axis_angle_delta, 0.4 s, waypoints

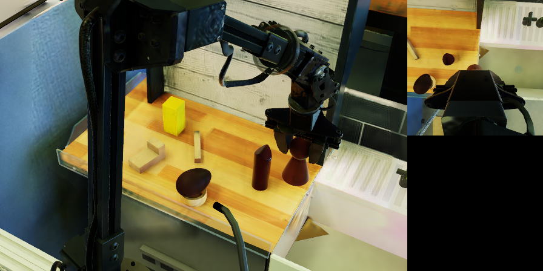R 326 -62 130, 26 3 -96, 8 -100 -1, 30. Camera -192 -222 604, 65 39 -65, 52 -86 0

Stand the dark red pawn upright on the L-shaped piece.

position: -7.7 14.7 0.1; rotation: -0.31 -0.29 0.91 0.9; gripper: 2.0
